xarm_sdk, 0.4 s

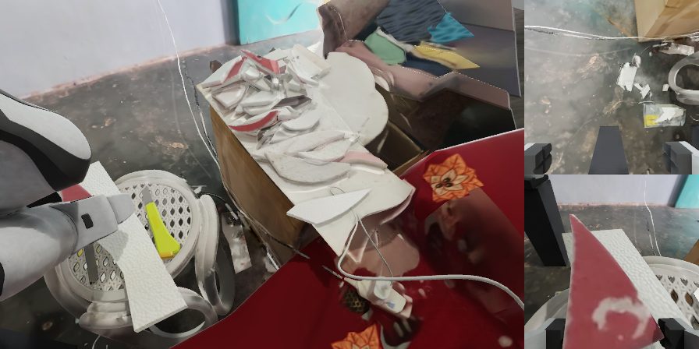R 336 -223 44, 6 68 -73, 100 -3 5, 64. L 329 334 311, -2 -1 -100, 1 -100 1, 78. Camera 536 -604 492, 27 57 -78, 90 -43 0
right.set_servo_cartesian([335.6, -223.3, 44.0, 176.2, -43.2, 90.9])
right.set_gripper_position(696)
left.set_servo_cartesian([328.8, 333.6, 310.8, 179.6, 1.2, 0.4])
left.set_gripper_position(850)

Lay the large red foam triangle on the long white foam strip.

right.set_servo_cartesian([356.9, -213.6, 38.7, 173.3, -43.8, 93.5])
right.set_gripper_position(657)
